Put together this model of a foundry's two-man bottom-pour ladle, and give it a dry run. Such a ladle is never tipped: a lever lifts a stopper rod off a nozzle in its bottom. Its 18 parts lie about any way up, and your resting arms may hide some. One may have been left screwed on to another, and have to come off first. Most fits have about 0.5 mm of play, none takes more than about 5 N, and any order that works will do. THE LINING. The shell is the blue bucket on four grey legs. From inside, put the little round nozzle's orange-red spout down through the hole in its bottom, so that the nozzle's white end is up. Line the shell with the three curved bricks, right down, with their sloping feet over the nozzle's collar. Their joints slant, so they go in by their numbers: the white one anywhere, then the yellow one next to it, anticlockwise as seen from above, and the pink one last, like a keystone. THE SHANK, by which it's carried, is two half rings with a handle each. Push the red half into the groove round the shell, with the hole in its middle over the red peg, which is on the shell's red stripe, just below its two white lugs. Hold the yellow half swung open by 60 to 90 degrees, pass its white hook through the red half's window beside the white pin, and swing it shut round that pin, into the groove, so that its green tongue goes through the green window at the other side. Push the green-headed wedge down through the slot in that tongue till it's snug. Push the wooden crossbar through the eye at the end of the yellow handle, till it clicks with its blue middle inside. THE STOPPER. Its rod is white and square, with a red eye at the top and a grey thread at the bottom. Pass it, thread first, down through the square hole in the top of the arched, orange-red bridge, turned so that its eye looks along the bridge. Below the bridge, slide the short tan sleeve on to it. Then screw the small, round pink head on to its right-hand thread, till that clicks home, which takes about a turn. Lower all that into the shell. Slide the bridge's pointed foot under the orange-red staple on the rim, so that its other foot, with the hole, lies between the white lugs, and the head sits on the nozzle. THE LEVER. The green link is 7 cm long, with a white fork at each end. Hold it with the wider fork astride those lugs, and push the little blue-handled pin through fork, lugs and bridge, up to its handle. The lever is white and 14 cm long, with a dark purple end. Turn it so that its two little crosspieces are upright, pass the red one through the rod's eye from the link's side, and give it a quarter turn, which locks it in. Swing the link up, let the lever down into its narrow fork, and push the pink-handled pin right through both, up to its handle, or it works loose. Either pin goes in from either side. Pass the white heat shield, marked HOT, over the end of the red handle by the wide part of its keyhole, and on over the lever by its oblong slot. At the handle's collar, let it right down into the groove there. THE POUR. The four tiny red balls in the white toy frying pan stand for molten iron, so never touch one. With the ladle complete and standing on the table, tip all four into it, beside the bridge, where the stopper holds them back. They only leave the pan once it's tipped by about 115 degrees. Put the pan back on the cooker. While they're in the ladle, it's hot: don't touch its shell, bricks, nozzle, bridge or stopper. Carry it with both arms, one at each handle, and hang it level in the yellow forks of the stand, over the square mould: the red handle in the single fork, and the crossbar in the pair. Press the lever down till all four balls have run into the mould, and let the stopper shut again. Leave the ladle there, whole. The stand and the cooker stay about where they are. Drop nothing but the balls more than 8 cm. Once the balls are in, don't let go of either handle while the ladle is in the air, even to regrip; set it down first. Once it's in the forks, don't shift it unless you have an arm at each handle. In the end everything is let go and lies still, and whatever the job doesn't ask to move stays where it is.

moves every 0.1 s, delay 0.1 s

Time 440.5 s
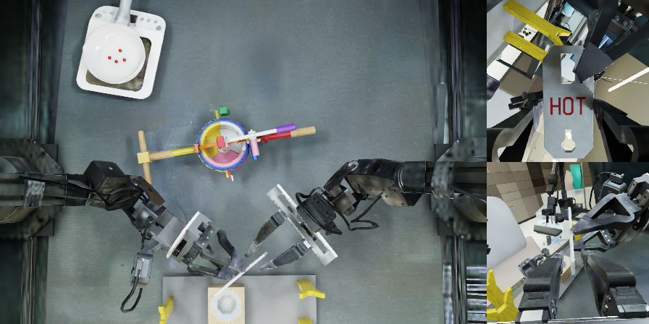C586 R505676218422500438438514577023 L500675215578500438533415541051

R500500501500501500477
R500499500500500500489
hold
hold
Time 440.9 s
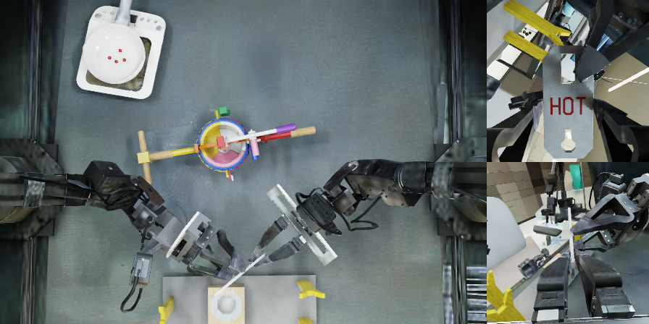C586 R505676219422500438438514578004 L500675215578500438533415541051

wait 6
L500501501500499500514
L500501501500499500509
L500500500500500500507
hold
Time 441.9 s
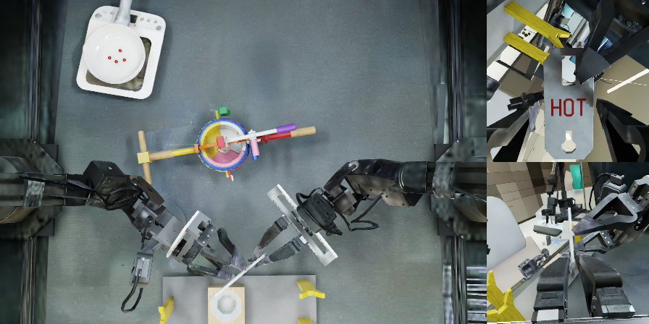C586 R505675218422500438438513577004 L500676215579500438533415541058

hold
hold
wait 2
L490499509
L479499518
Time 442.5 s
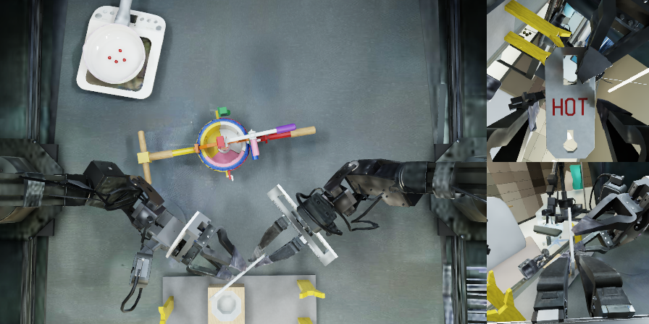C586 R505675218422500438438513577004 L499676215578501437533415541059

L465487531501495500491
L456473538501490500491
R516493510504508495498 L462478554498481508494
R532485519507515491498 L473489568494473516500
